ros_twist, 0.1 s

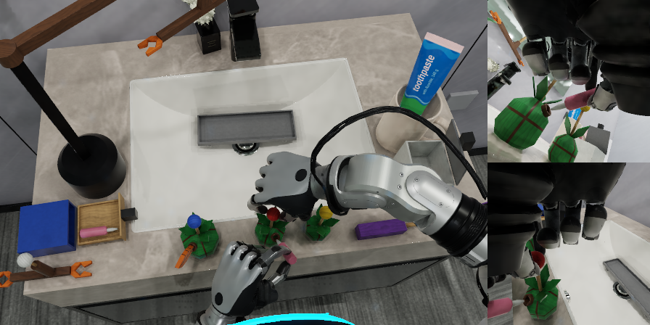R 267 -29 102, -8 4 -100, -43 -90 0, 18, tips -8 -82 147, -10 -115 145, 6 -80 107, 19 -83 99, 33 -86 91. L 209 -46 75, 37 -91 -15, 59 11 80, 13, tips -4 81 144, -7 110 143, 7 78 106, 19 80 98, 33 85 91. Camera 76 30 669, 44 -4 -90, -8 -100 0

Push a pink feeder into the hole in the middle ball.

right_twist: {linear: {x: 0.000, y: 0.000, z: 0.000}, angular: {x: 0.00, y: 0.00, z: 0.00}}
right_gripper: {position: 0.002}
right_thumb: {thumb_x: 0.000, thumb_y: 0.000, thumb_z: 0.000}
right_index: {index_x: 0.000, index_y: 0.000, index_z: 0.000}
right_middle: {middle_x: 0.000, middle_y: 0.000, middle_z: 0.000}
right_ring: {ring_x: 0.000, ring_y: 0.000, ring_z: 0.000}
right_little: {little_x: 0.000, little_y: 0.000, little_z: 0.000}
left_twist: {linear: {x: 0.012, y: 0.001, z: -0.006}, angular: {x: 0.00, y: 0.00, z: 0.00}}
left_gripper: {position: 0.000}
left_thumb: {thumb_x: 0.000, thumb_y: 0.000, thumb_z: 0.000}
left_index: {index_x: 0.000, index_y: 0.000, index_z: 0.000}
left_middle: {middle_x: 0.000, middle_y: 0.000, middle_z: 0.000}
left_ring: {ring_x: 0.000, ring_y: 0.000, ring_z: 0.000}
left_little: {little_x: 0.000, little_y: 0.000, little_z: 0.000}
